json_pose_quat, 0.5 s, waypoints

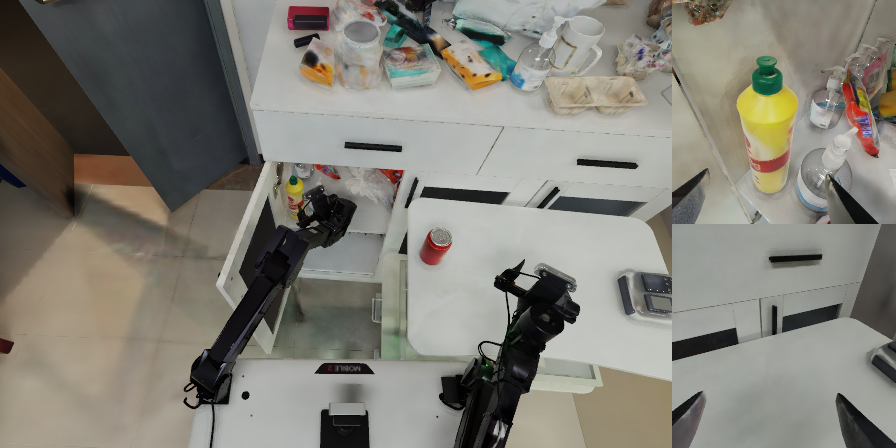R 215 -432 181, 83 -53 -17, -53 -85 0, 87. L 580 109 -94, 78 52 -36, 56 -83 0, 75. Camera -107 41 949, 50 -2 -87, 0 -100 2
{"right": {"position": [0.215, -0.432, 0.181], "rotation": [0.180, 0.734, -0.211, 0.620], "gripper": 0.087}, "left": {"position": [0.580, 0.109, -0.094], "rotation": [0.165, -0.787, -0.241, -0.543], "gripper": 0.075}}

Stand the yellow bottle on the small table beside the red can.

{"right": {"position": [0.216, -0.432, 0.191], "rotation": [0.181, 0.722, -0.210, 0.633], "gripper": 0.088}, "left": {"position": [0.623, 0.140, -0.134], "rotation": [0.149, -0.794, -0.220, -0.547]}}
